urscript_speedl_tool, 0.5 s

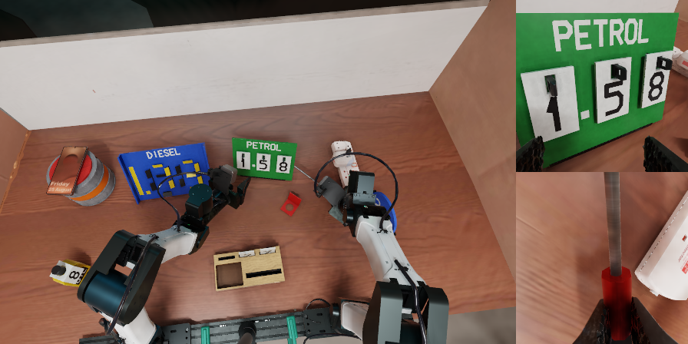R 240 801 299, 4 87 50, 60 -42 68, 14. L -70 763 366, 57 26 78, 82 -14 -55, 58. Camera 878, -2 89 45, 100 2 0

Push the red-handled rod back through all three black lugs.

speedl(in_tool([0.018, 0.055, 0.009, -0.53, 0.19, -0.43]), a=5) # right
rq_move(255) # right
speedl(in_tool([-0.045, 0.027, -0.014, -0.33, 0.25, 0.30]), a=5) # left
rq_move(101) # left
